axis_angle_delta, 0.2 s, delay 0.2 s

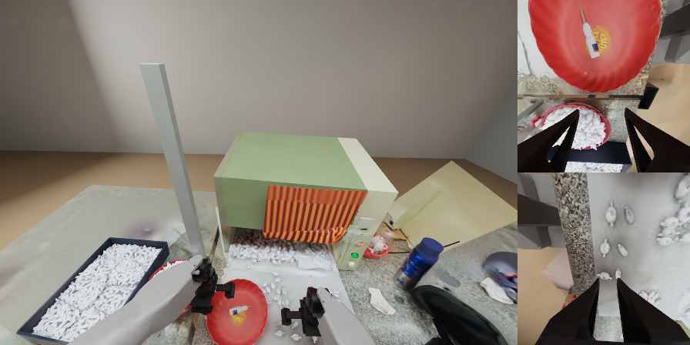R 426 -128 82, 0 2 -100, 100 2 0, 28. L 471 242 152, 0 0 -100, -100 0 0, 70. Base. Camera 152 60 912, 85 1 -53, 2 -100 2

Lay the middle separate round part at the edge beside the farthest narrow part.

right position: 0.1 -5.9 1.2; rotation: -0.12 0.05 0.99 3.3; gripper: 6.8
left position: 0.0 0.0 0.0; rotation: 0.33 -0.90 0.28 0.1; gripper: 7.0
base: 0.0 0.0 0.0
